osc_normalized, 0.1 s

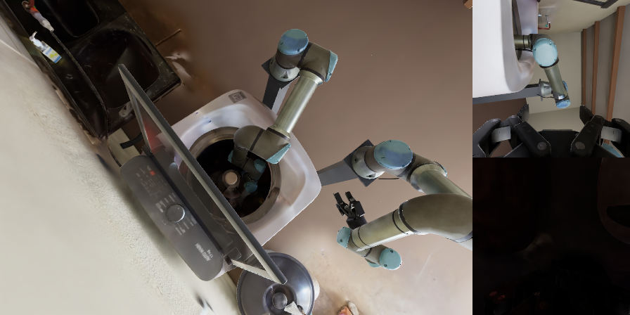R 369 -142 27, -32 -63 -71, 92 -38 -8, 0. L 213 319 666, -21 -98 5, -11 7 99, 88. Camera 607 87 1806, -11 -14 -98, -79 61 0

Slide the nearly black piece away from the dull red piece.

[0.007, -0.007, 0.001, 0.003, 0.004, 0.014, 1.00, 0.000, 0.000, 0.000, 0.000, 0.000, 0.000, -1.00]
